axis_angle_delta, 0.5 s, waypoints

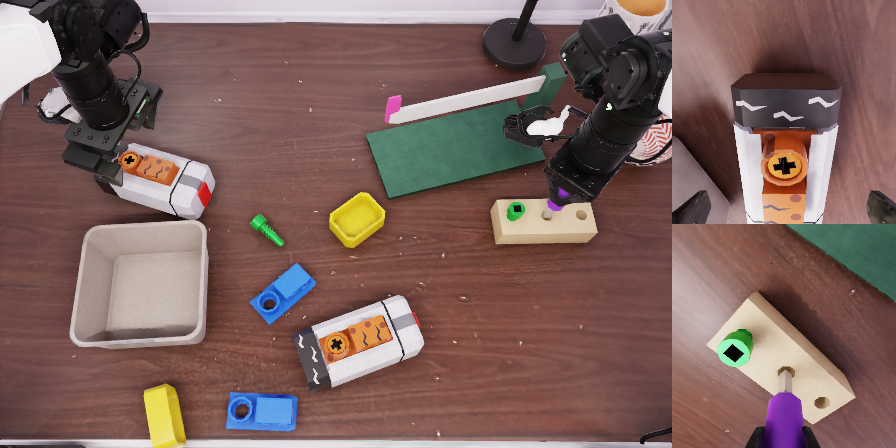R 343 -301 106, -2 0 -100, 74 -68 -2, 21. L 409 284 97, 0 1 -100, 95 -30 0, 93. Camera 3 0 723, 43 0 -90, 0 -100 0

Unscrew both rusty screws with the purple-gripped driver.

right position: 0.2 -0.2 2.4; rotation: 0.24 -0.97 -0.06 2.0; gripper: 0.0
left position: 0.0 0.0 0.0; gripper: 9.4
